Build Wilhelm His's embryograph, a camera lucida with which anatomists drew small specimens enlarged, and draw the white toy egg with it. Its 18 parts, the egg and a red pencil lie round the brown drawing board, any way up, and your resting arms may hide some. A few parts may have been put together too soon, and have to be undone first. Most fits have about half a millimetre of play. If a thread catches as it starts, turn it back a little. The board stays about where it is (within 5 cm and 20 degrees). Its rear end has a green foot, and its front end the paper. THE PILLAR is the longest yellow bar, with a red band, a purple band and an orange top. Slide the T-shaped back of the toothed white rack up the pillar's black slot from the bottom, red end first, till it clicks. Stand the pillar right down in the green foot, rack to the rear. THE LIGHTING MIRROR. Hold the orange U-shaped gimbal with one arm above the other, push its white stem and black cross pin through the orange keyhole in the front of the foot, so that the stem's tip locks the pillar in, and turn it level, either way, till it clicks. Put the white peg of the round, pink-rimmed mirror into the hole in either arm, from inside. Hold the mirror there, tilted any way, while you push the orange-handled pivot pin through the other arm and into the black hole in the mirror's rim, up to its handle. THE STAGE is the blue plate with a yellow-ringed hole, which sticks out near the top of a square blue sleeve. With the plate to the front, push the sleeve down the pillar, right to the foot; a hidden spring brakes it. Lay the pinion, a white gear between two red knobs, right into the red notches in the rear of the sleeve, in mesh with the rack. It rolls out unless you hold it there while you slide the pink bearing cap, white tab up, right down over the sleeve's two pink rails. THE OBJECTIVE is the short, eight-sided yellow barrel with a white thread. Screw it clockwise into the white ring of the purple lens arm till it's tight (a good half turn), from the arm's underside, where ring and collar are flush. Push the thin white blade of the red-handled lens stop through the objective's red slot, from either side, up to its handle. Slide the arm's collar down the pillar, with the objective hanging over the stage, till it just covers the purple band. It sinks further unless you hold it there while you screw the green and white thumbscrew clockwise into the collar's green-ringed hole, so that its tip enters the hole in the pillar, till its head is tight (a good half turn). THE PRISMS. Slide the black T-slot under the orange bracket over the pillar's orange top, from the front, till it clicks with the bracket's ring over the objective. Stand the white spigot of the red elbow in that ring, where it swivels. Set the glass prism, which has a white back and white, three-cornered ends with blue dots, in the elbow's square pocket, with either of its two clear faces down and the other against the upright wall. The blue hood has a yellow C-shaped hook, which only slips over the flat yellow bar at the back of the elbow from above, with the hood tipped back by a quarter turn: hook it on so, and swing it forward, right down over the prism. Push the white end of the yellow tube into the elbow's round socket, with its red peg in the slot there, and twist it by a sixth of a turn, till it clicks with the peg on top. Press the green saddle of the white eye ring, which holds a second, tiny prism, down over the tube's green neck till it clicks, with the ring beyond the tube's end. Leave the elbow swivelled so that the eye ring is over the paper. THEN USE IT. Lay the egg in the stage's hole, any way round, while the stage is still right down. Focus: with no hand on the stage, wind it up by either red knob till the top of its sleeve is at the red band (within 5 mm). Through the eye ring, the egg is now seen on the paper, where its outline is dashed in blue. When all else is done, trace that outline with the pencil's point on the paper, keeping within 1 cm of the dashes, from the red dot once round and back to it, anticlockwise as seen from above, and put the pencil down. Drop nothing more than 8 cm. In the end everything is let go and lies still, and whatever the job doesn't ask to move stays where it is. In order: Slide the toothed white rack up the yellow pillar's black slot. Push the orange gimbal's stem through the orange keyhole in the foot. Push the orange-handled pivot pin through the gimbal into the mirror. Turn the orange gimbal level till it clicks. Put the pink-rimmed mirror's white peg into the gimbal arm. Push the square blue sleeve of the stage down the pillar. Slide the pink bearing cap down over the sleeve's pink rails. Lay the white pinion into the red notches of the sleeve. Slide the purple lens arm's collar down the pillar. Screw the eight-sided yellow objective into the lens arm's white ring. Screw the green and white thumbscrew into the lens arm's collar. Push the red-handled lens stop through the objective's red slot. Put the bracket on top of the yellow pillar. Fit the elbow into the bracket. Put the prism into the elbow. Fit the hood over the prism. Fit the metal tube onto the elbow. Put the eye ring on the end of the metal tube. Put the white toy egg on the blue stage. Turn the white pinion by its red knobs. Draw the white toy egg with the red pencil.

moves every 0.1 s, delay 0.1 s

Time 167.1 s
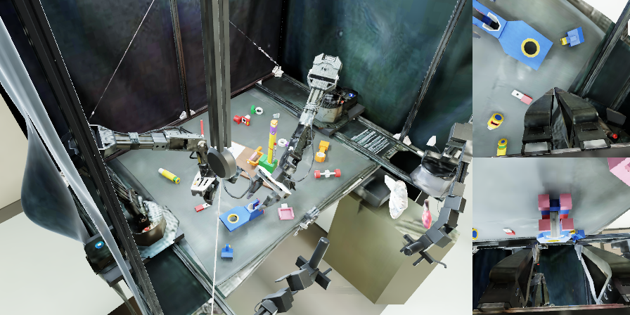C545 R512738435441569459557499418054 L478720423514596475467481408000

R495518498
R498516499
R498515499
R497516498
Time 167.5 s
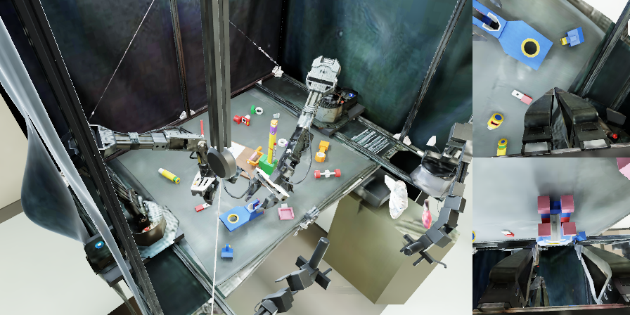C545 R511740434441569459557499418054 L478720423514596475467481408000

R497517497
R497516499
R499514500
R500512501
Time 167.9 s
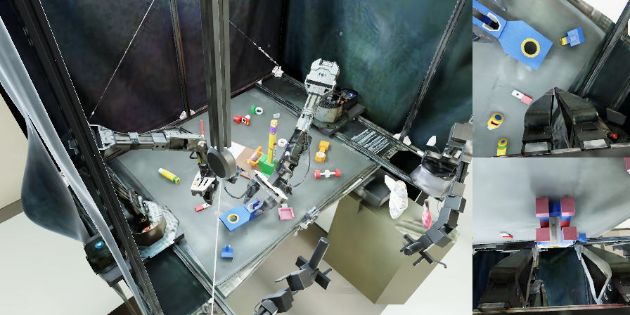C545 R510742433441569459557499418054 L478720423514596475467481408000

R501511501
R501511501
R501511501
R501508501
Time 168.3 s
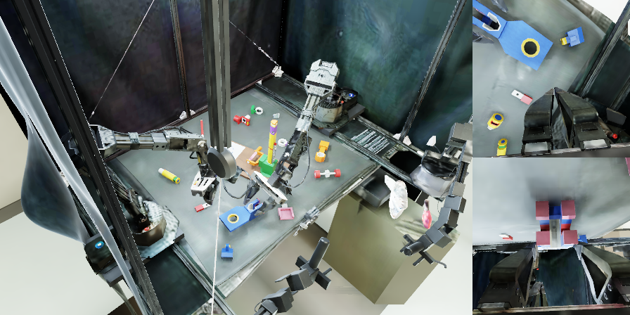C545 R510743433441570459557499418054 L478720423514596475467481408000

R501505501
R501503501
R501502500
R500502501
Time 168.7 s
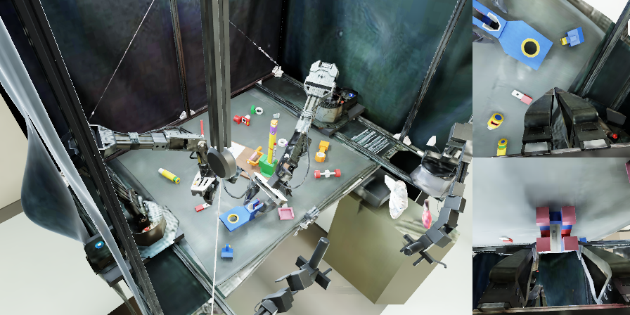C545 R510745433442570459557500418054 L478720423514596475467481408000

hold
hold
hold
R500501501500500500460
R500500500500500500460
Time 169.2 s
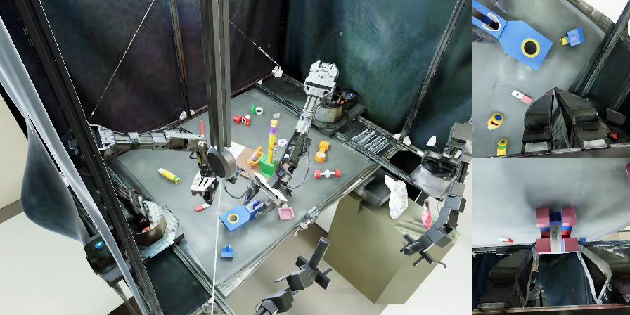C545 R510745433442570460557500418048 L478720423514596475467481408000

R500500500500500500460
R500500501500501500466
R500500500500501500466
R500500500500500500466
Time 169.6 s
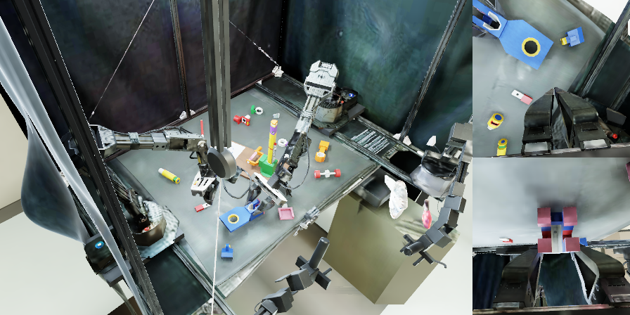C545 R510745433442570459557499418035 L478720423514596475467481408000

hold
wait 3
L511494509502498494500
L522489518504497488500
L526486523505496486500
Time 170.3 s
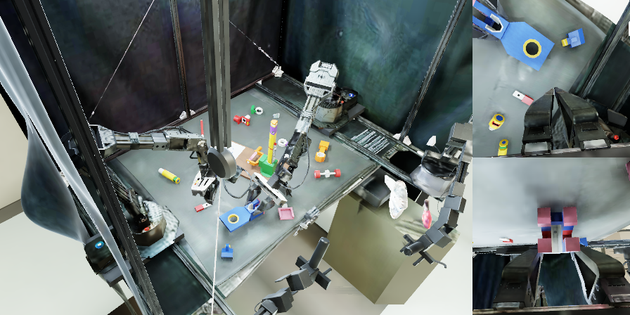C545 R510745433442570459556499417035 L480720424517595476467482407000

L527481528506495485500
L529478531507495484500
L528478530508495484500
L526476531508495485500
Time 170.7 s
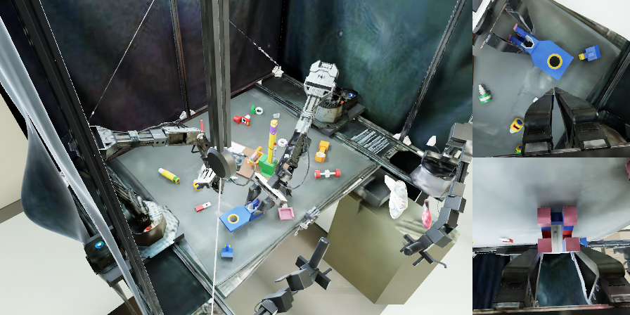C545 R510745433442570459556499417035 L488716433534593483470494405000

L524474534509495485500
L523473535509495485500
L521471536510495485500
L519470536510494486500
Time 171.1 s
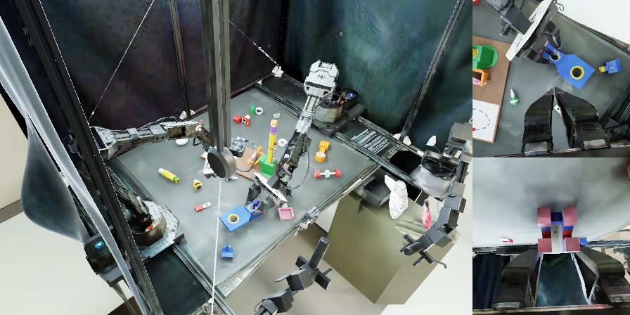C545 R510745433442570459556499417035 L495709443549587494474507404000

L517470534510494487500
L515469535511495487500
L513467536511495487500
L511467536511494487500
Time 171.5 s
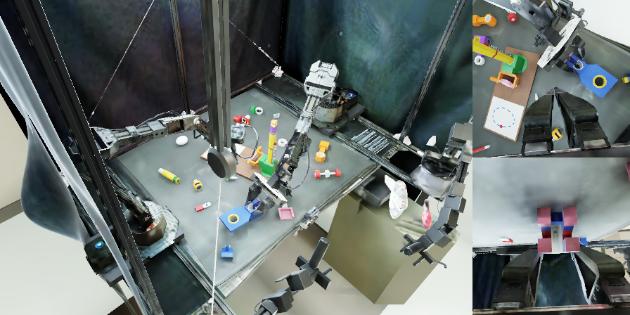C545 R510745433442570459557499417035 L500702454560580506481521404000

L510465535511494488500
L508463536512494488500
L507465533511494489500
R500500501 L504464533511494490500
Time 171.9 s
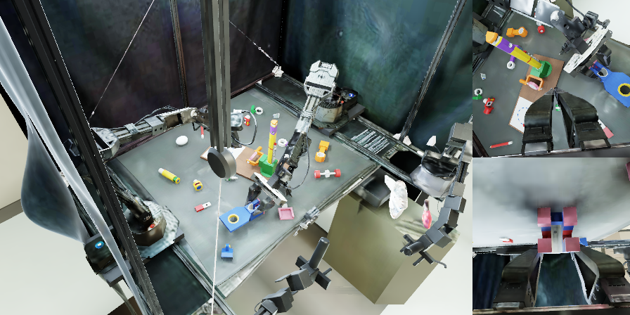C545 R510745433442570459557499417035 L503693465568570519490535407000

L503461533512494490500
L502464530512495491500
R502488503502501500490 L501474520507496493500
R503475503 L501483510504498495500
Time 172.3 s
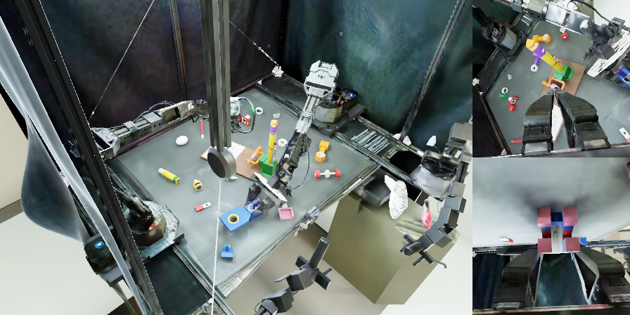C545 R510745434442571460557500418035 L504684475573561530498546411000

R507461504502505500490 L501488505502499497500
R510449502501508501490 L501490504502499498500
R513444500500508501490 L501490504
R518444500500510502490 L501490504
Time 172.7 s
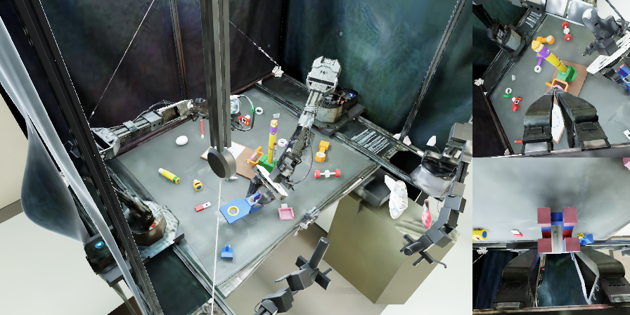C545 R511737437440573469550505414035 L504683476574560531499547412000

R519446503499512502490 L500492503
R520447506499514502490 L500494502
R515459503498509502490 L500497501
R514460505498509502490 L500498501
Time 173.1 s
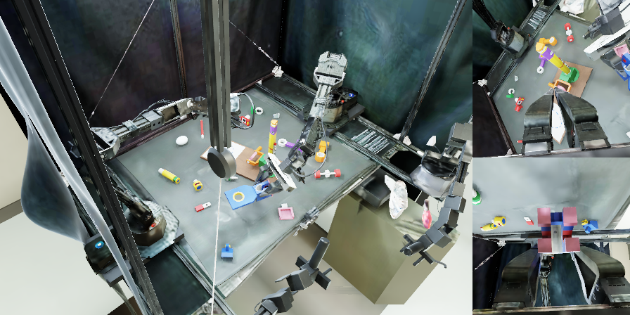C545 R517724440435573480538509408035 L504681476574559533500548412000

R515457508497511502490
R519450510497513502490
R515460504497508502490
R516461507497508502490
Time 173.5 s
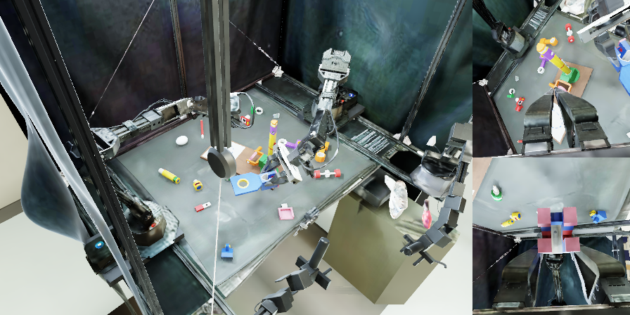C545 R521714443432573490525510404035 L504680477574558533501548412000

R517459511496511502490
R520453516496513502490
R521452517496513503490
R521454519497513502490
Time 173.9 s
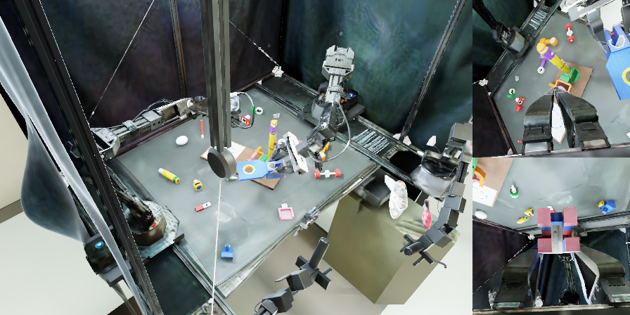C545 R527704448430572499511509401035 L504680477574558533501548413000

R519456521497514502490
R517456524496514502490
R516457526496514502490
R514458526496514502490
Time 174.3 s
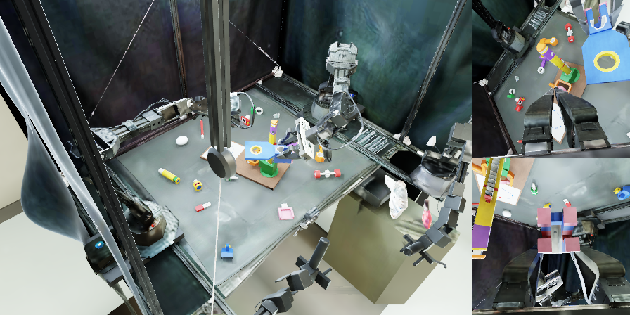C545 R533693456430571511493509401035 L504680477574558533501548413000

R512461527495514502490
R509462529495515502490
R503464531495515502490
R498467533496515501490
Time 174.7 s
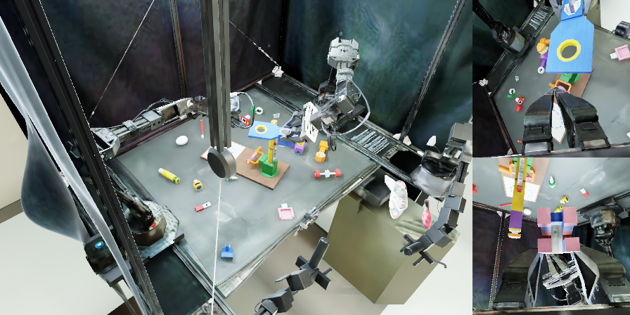C545 R536682466432570522475506403035 L504680477574558533501548413000

R491471535496514501490
R485476535496514501490
R488482525497510502490
R492486521497508501490
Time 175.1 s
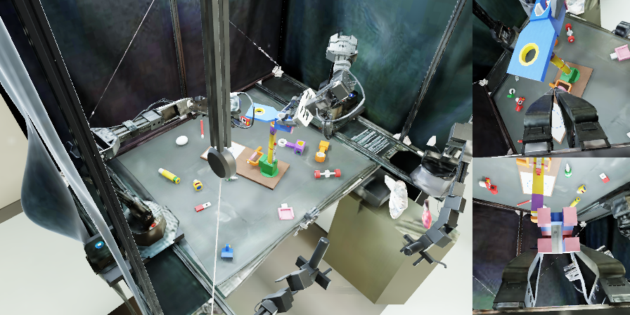C545 R533675477436570531460504408035 L504680477574558533501548413000

R494488519497507501490
R495490520497507501490
R495494516499506501490
R497499512499505501490
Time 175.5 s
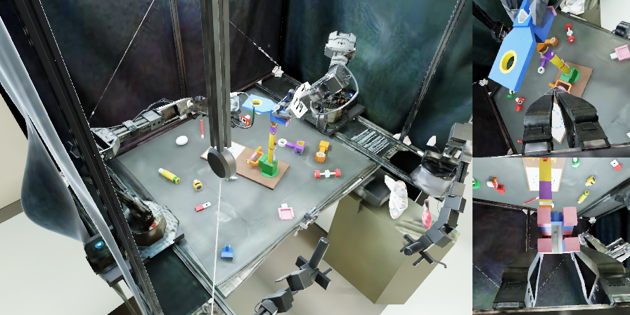C545 R531672482438570534453502412035 L504680477574558533501548413000

R499503509499503501490
R500504508
R500505507499502500490
R500504507
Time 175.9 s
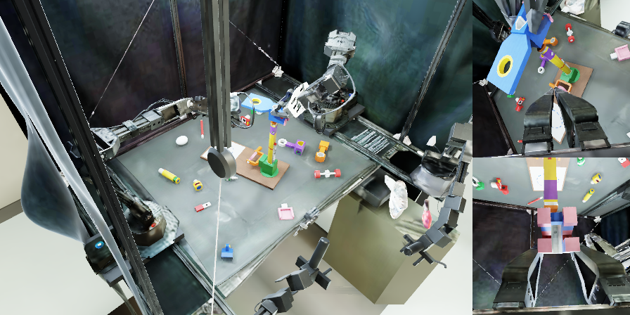C545 R530674485439570536450502413035 L504680477574558533501548413000

R499505507499502500490
R499503506
R500500505
R500498504
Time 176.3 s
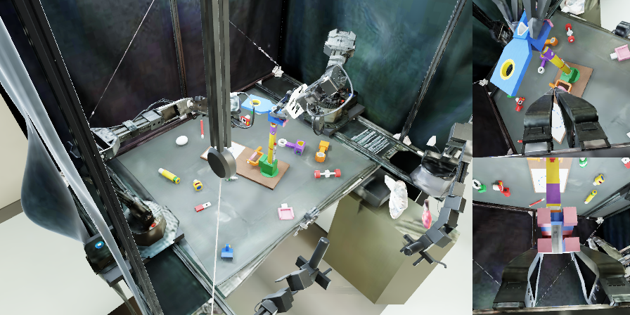C545 R530676486440570537449502414035 L504680477574558533501548413000

R501498503
R500498502
R500499502
R500498501
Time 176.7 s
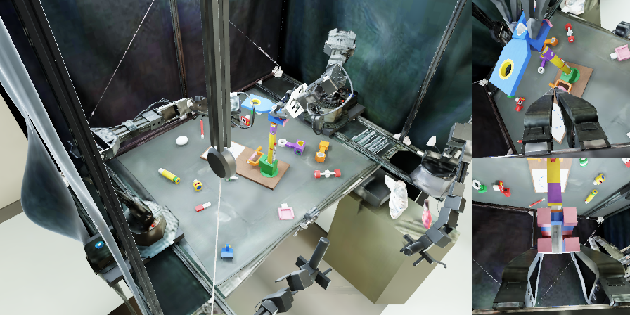C545 R530676487439571537449501414035 L504680477574558533501548413000

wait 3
R499502500
R499505499500501501490
R499506500
R500507499
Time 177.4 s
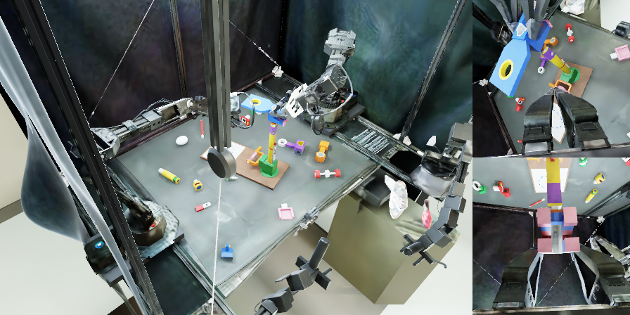C545 R530676487439570537448500415035 L504680477574558533501548413000

R500507500
R499507500
R500507499
R500506499
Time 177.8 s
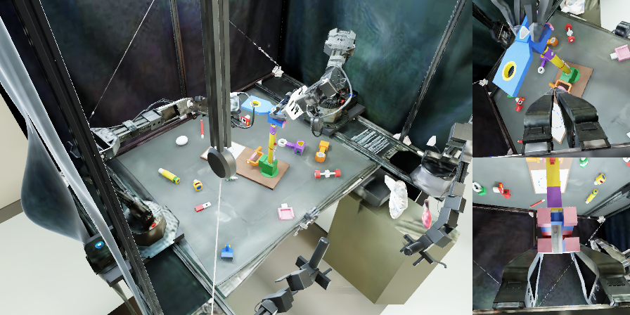C545 R530678487439570537448500415035 L504680477574558533501548413000

R500507500
R501507500
R500507500
R501506500
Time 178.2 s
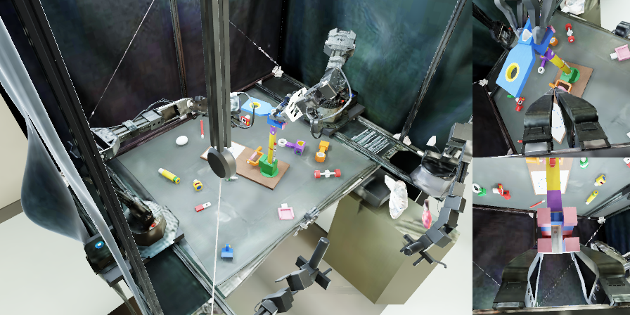C545 R530680487439570537448500415035 L504680477574558533501548413000

R501505499
R502504499
R502502499
R501502499
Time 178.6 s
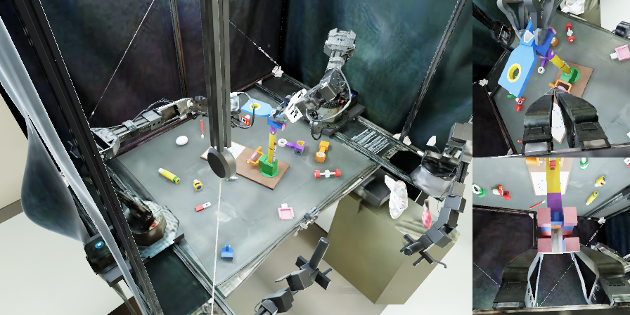C545 R530681487439570537448500415035 L504680477574558533501548413000

R501502500
R501502499
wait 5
R500503500
R501506499
R501508499
R502509499
R502509499
R502512499501500498490
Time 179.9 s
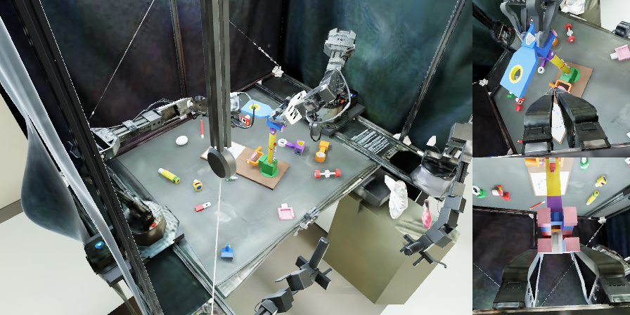C545 R530682487438569537447499415035 L504680477574558533501548413000

R502514498
R502516498
R501515499
R501514500
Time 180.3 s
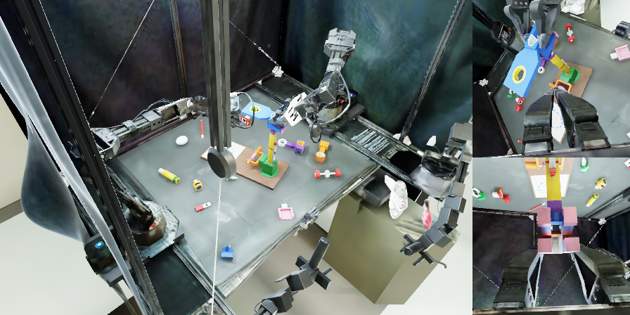C545 R530685487439570537447499415035 L504680477574558533501548413000

R501512500
R501509500
R501507499
R501507499
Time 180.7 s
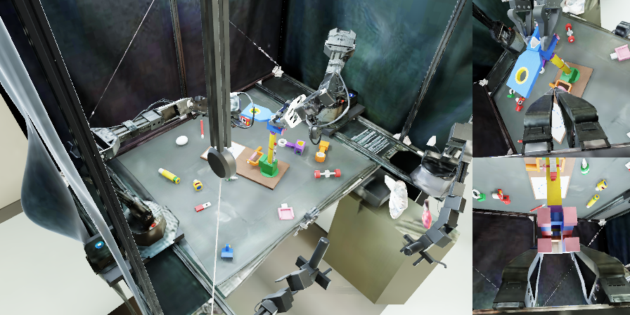C545 R530686487439570537447499415035 L504680477574558533501548413000

R501507499
R501506499
R501505499
R501504499
hold
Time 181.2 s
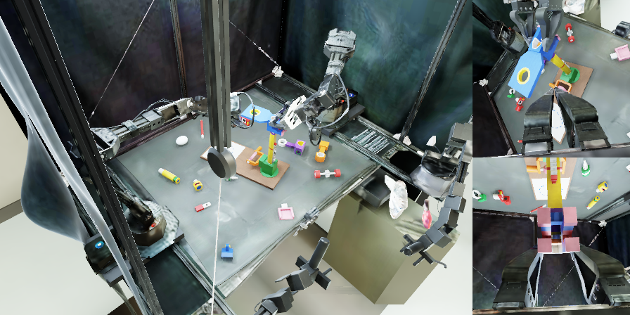C545 R530687487439570538447500415035 L504680477574558533501548413000

hold
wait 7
R500503499
R501506498500500501490
R501510498
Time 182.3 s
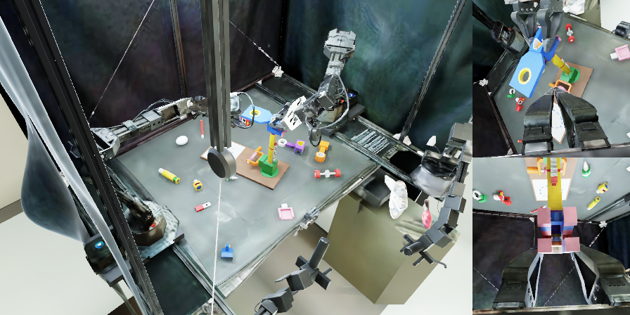C545 R530689487440570538447501415035 L504680477574558533501548413000

R501511498499499502490
R501514498
R501516498
R501516499
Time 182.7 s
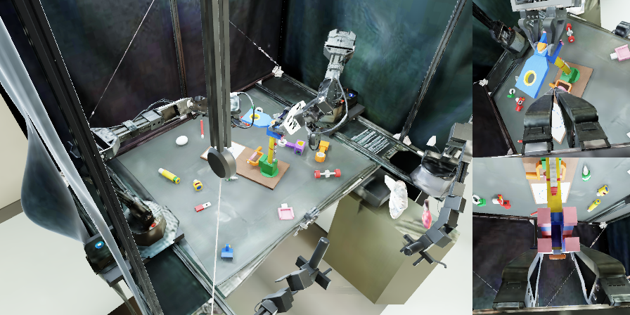C545 R530693487439570538447499415035 L504680477574558533501548413000

R501517499
R500517500
R500515500501500500490
R501509499
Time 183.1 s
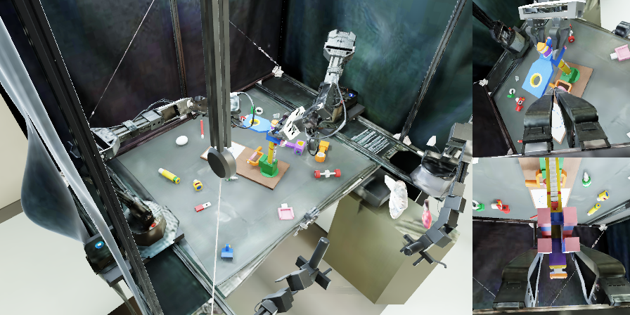C545 R530699487439570537447499415035 L504680477574558533501548413000

R501505500
R501504500
R501504500
R500504500
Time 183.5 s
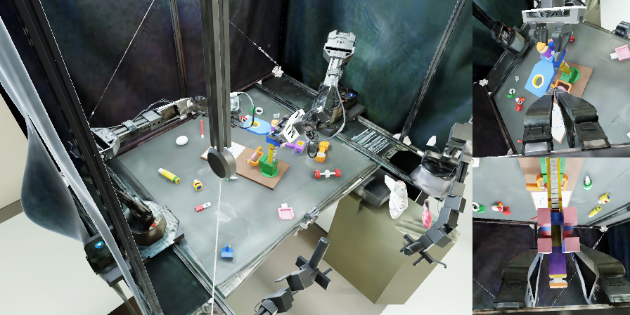C545 R530702487439569538447500415035 L504680477574558533501548413000

R500504499
R500503499500501501490
R500503499
R500503499
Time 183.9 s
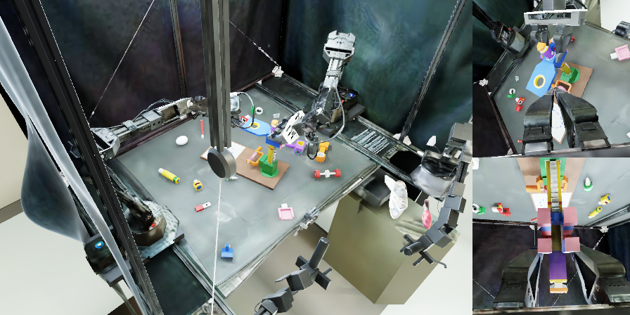C545 R530703487439569538447500415035 L504680477574558533501548413000

R500502499500499500490
R501502500501498500490
R500503500
R500504500
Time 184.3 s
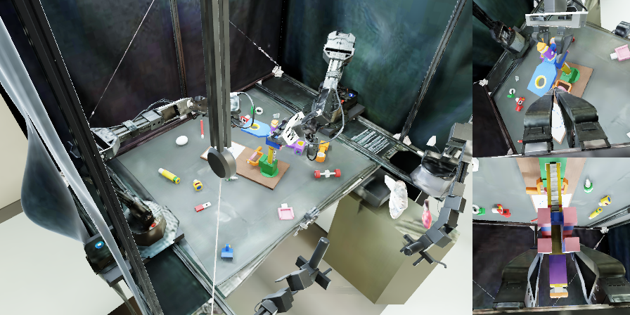C545 R530704487439569538447500415035 L504680477574558533501548413000

R501504499500500501490
R501504499
R500502500
hold
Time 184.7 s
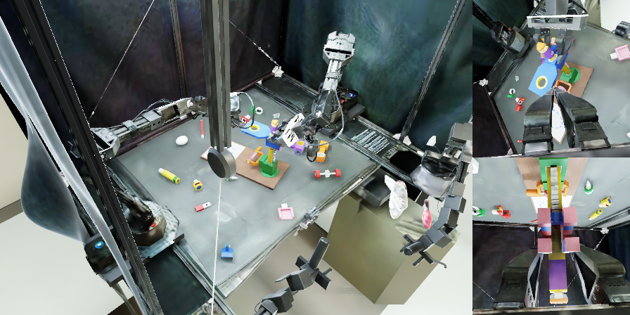C545 R530706487439569538447500415035 L504680477574558533501548413000

hold
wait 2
R500506498
R500514498499499500490
R500519498
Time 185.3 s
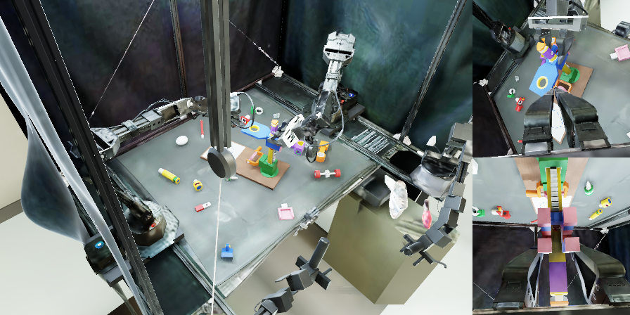C545 R530707487439569538447500415035 L504680477574558533501548413000

R500520499
R500521499
R500520499
R500520499
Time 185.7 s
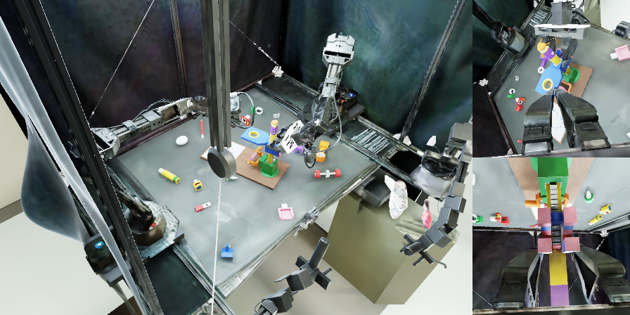C545 R530714487438569538447499415035 L504680477574558533501548413000

R500519500
R501519499500500499490
R500518499
R500514500
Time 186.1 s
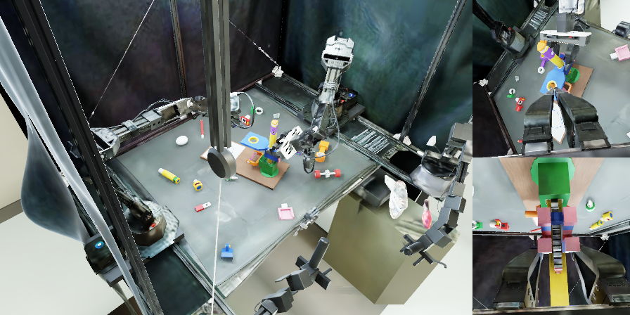C545 R530721487439569538447500415035 L504680477574558533501548413000

R500511500
R500509500
R501509499
R500506500
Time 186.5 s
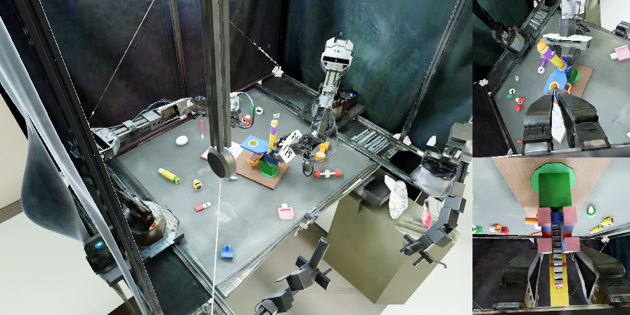C545 R530725487439569538447500415035 L504680477574558533501548413000

R501505500
R501506500
R501506500
R501506500
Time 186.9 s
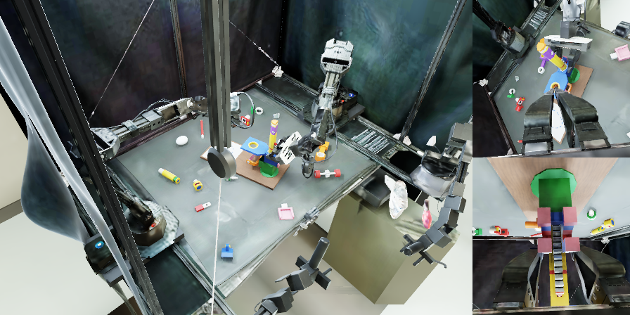C545 R530728487439569538447500415035 L504680477574558533501548413000

R501504500
R501503500
R501503500
R501503500
R500503500
R501503500
R501503500
R501503500
R500503500
R500503500
R501503500
R500503500
R500503500
R501501499500501500526
R501498499500500500526
